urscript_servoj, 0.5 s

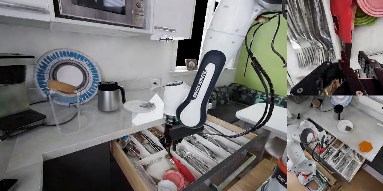R joints 37 15 -16 -152 -12 166 41, 392 131 -79, 3 -11 -99, 16 98 -10, 28. Camera -33 553 378, 82 -48 -30, -49 -87 4
servoj([0.6442, 0.2628, -0.2855, -2.6528, -0.2026, 2.9045, 0.7138])
rq_move(174)

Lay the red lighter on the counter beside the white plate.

servoj([0.6139, 0.2737, -0.2683, -2.6660, -0.1638, 2.9415, 0.6731])
rq_move(173)
